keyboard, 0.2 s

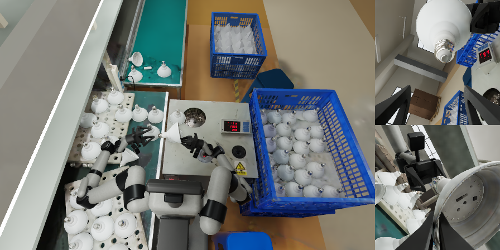R -20 1048 516, -96 -28 4, 26 -85 46, 5. L -176 1022 545, 96 -12 26, 20 93 -30, 59. Camera 1354, 2 86 51, 100 -2 0

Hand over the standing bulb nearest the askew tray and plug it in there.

R> d2 r1 s11 x5
